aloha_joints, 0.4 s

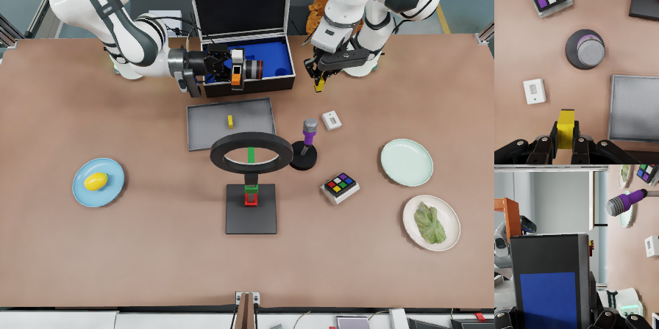R joints 31 -6 18 -152 139 113 -66, 269 -4 322, 7 100 2, 0 2 -100, 73. L joints -37 -24 -8 -142 1 119 -52, 312 245 297, 7 2 -100, 14 -99 -1, 19. Camera 820 19 943, -33 -1 -94, 0 100 -1
[-0.639, -0.423, -0.145, -2.472, 0.010, 2.081, -0.916, 0.21, 0.543, -0.105, 0.311, -2.661, 2.419, 1.979, -1.157, 0.82]

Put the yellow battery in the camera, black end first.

[-0.691, -0.174, -0.224, -2.018, -0.012, 1.848, -0.949, 0.00, 0.543, -0.105, 0.311, -2.661, 2.419, 1.979, -1.157, 0.36]
